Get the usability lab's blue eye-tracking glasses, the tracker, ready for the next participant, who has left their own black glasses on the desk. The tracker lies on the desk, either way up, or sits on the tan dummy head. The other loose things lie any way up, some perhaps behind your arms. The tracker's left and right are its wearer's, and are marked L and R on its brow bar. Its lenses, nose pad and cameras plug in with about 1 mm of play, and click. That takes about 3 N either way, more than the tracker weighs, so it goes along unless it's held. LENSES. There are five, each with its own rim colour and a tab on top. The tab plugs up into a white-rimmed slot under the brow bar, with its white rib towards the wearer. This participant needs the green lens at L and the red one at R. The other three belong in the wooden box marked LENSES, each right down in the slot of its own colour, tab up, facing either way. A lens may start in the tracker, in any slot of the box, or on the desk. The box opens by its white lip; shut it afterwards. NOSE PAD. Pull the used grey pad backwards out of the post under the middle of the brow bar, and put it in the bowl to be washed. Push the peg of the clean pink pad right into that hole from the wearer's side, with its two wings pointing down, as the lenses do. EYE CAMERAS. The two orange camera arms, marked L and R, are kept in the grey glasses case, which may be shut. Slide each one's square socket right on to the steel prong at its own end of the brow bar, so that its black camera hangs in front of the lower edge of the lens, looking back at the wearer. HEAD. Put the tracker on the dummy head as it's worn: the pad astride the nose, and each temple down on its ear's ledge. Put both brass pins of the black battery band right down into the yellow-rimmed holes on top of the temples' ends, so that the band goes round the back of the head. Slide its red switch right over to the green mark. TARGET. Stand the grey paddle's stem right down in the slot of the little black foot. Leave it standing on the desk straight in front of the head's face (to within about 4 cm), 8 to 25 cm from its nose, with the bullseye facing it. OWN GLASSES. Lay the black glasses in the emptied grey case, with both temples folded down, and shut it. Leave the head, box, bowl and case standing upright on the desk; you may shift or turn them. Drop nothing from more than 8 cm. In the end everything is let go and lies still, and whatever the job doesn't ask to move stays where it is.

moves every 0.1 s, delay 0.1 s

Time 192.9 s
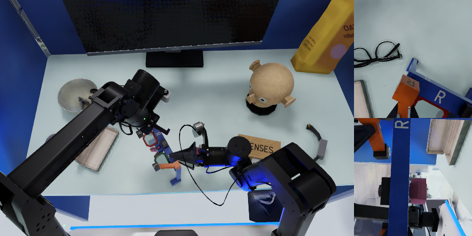C562 R494677312400498500498600501016 L479668334514595527584504445010

L502497499497502500491
hold
hold
hold
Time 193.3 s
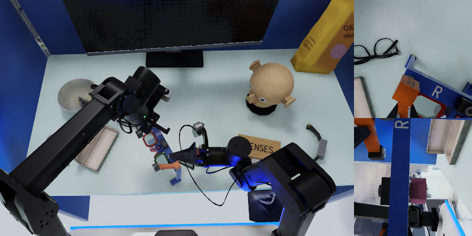C562 R494677312400498499498600502016 L479667333514596524583502444010

hold
L501502501502500500491
L501503500505500500491
L501505501504500500491
L501504502503500500491
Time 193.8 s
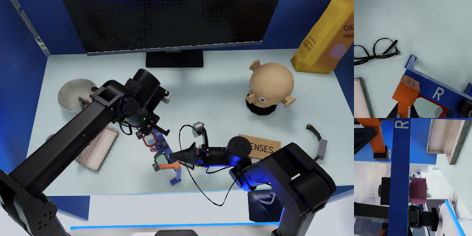C562 R494677312400498499498600502016 L479669333514596525583503444010

L501503502
L501504502
L501505502
L501504502
